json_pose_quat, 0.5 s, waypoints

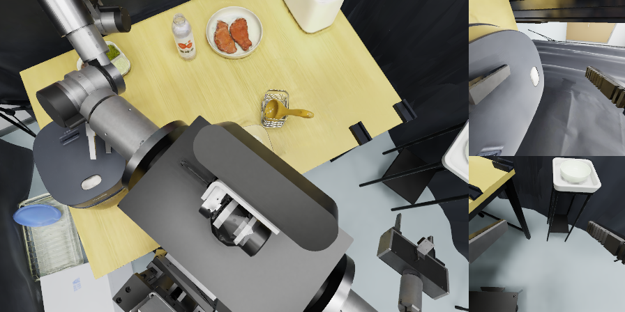R 313 -398 126, 78 1 -62, 3 -100 2, 92. L -80 371 257, -70 -60 -38, -24 -29 92, 92. Camera -1 0 973, 17 14 -97, 64 -77 0
{"right": {"position": [0.313, -0.398, 0.126], "rotation": [0.004, 0.901, 0.018, 0.434], "gripper": 0.092}, "left": {"position": [-0.080, 0.371, 0.257], "rotation": [0.500, 0.765, -0.322, -0.249], "gripper": 0.092}}

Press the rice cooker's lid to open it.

{"right": {"position": [0.315, -0.397, 0.127], "rotation": [0.003, 0.901, 0.018, 0.434]}, "left": {"position": [-0.081, 0.375, 0.274], "rotation": [0.496, 0.766, -0.322, -0.252]}}
